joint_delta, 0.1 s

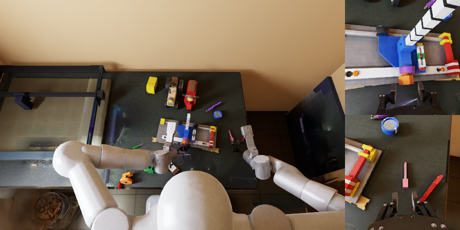R joints 61 83 -101 -122 87 11 -28, 398 -276 63, 65 16 -74, 25 -97 1, 26. L joints -79 34 119 -116 -124 -16 45, 390 3 64, 53 -38 -76, -18 -92 34, 41. Camera 36 52 1191, 42 0 -91, 0 -100 0

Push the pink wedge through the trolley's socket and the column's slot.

R455476547506524503456501 L500500500500500500500501
